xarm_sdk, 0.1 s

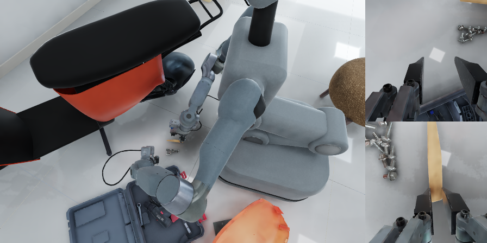R 246 88 41, 12 2 -99, 17 -99 0, 14. L 360 275 149, 13 -51 -85, -97 -25 0, 36. Camera 94 626 1244, 13 -49 -86, -96 -27 1
right.set_servo_cartesian([246.2, 87.8, 40.8, 179.7, -6.8, 9.9])
right.set_gripper_position(117)
left.set_servo_cartesian([360.3, 274.8, 149.0, 179.8, -31.9, -75.1])
left.set_gripper_position(299)

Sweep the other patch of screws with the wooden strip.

right.set_servo_cartesian([249.2, 81.6, 41.9, 180.0, -6.8, 9.9])
right.set_gripper_position(0)
left.set_servo_cartesian([360.4, 275.0, 149.0, 179.7, -32.0, -75.1])
left.set_gripper_position(298)
